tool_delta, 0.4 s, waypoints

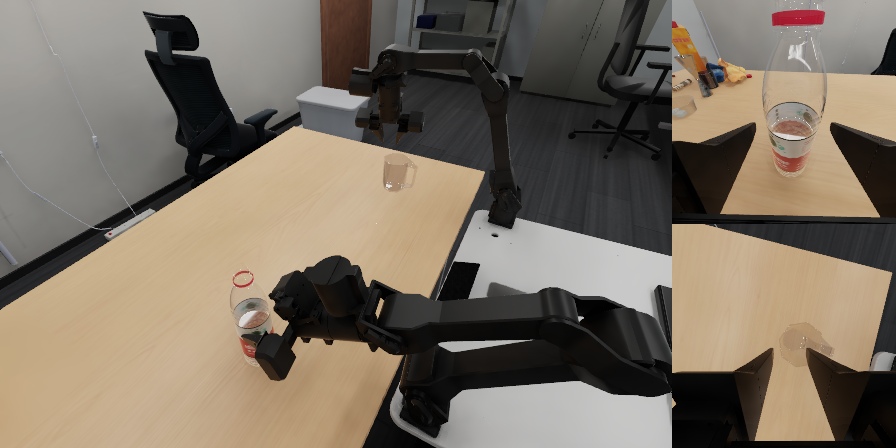R 157 453 965, 13 95 29, 95 -4 -30, 38. L -126 493 366, -88 36 32, 35 0 94, 85. Camera 619, 0 62 78, 100 0 0

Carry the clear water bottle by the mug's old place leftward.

R500500500500500500499 L513500429500478500501
